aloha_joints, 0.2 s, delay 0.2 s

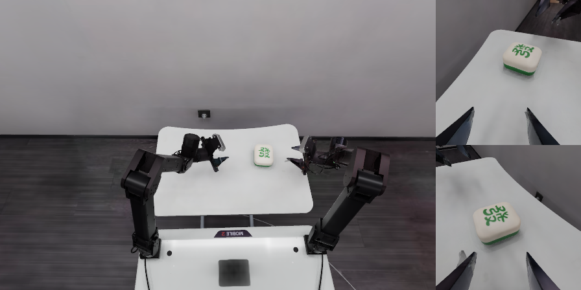R joints -20 110 53 -17 -62 -73, 368 -278 113, 42 79 -45, 88 -48 -1, 56. L joints -23 112 52 26 37 29, 381 23 122, 34 -82 -46, -93 -36 -5, 60. Camera -105 47 1052, 49 0 -87, -2 -100 -1
[-0.409, 1.954, 0.900, 0.452, 0.645, 0.507, 0.68, -0.344, 1.916, 0.931, -0.294, -1.086, -1.266, 0.64]

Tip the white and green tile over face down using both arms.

[-0.445, 2.169, 1.235, 0.171, 0.790, 0.675, 0.58, -0.306, 2.113, 1.213, -0.692, -1.085, -1.613, 0.58]
